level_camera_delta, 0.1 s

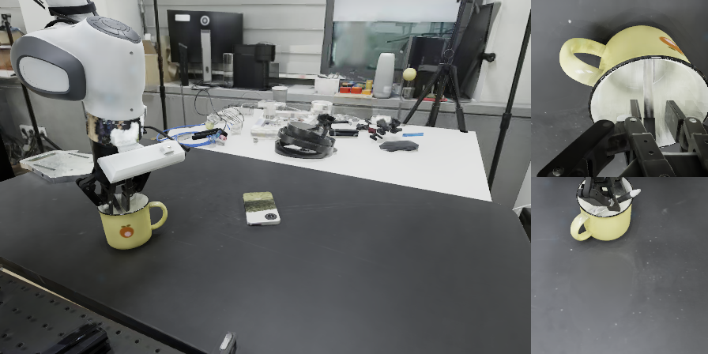R -293 325 572, -21 96 17, -65 -1 -76, 30. Camera 398, 1 41 91, 100 -2 0

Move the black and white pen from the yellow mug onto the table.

R504499499500500500501
